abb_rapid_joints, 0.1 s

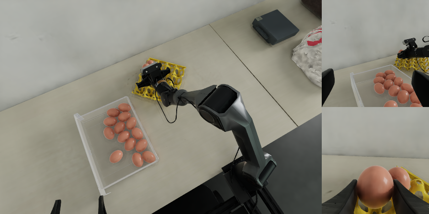R joints 19 133 -73 25 -38 -15, 572 -167 72, 94 4 -34, 4 -100 0, 42. L joints 9 0 0 99 -32 -94, 167 205 247, 92 -39 -1, -39 -91 -11, 99. Camera 117 -13 755, 35 -17 -92, -46 -89 -1
T_ROB_R: MoveAbsJ [18.9,133.0,-73.5,25.4,-38.4,-14.6], vmax, fine, tool0;
T_ROB_R: g_MoveTo 42.4;
T_ROB_L: MoveAbsJ [9.3,-0.3,-0.2,99.3,-32.4,-94.4], vmax, fine, tool0;
T_ROB_L: g_MoveTo 98.8;

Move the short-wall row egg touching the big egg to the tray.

T_ROB_R: MoveAbsJ [18.9,133.7,-73.6,25.4,-38.7,-14.2], vmax, fine, tool0;
T_ROB_R: g_MoveTo 35.6;
